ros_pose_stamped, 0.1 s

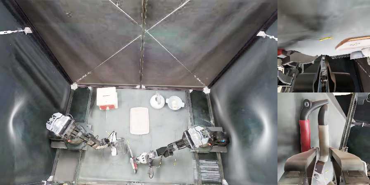R -169 46 42, -26 84 -47, -20 43 88, 19. L -46 107 55, 17 -78 -61, 98 11 14, 3. Camera -215 21 1247, 44 -1 -90, 2 -100 2
right_pose: {position: {x: -0.1686, y: 0.0462, z: 0.0416}, orientation: {x: 0.153, y: -0.844, z: -0.510, w: 0.060}}
right_gripper: {position: 0.0186}
left_pose: {position: {x: -0.0465, y: 0.1065, z: 0.0546}, orientation: {x: 0.622, y: 0.645, z: -0.245, w: 0.369}}
left_gripper: {position: 0.0031}

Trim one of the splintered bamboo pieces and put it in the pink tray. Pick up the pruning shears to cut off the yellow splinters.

right_pose: {position: {x: -0.1698, y: 0.0474, z: 0.0527}, orientation: {x: 0.145, y: -0.846, z: -0.508, w: 0.068}}
right_gripper: {position: 0.0000}
left_pose: {position: {x: -0.0100, y: 0.0765, z: 0.0558}, orientation: {x: 0.757, y: 0.531, z: -0.187, w: 0.333}}
left_gripper: {position: 0.0000}
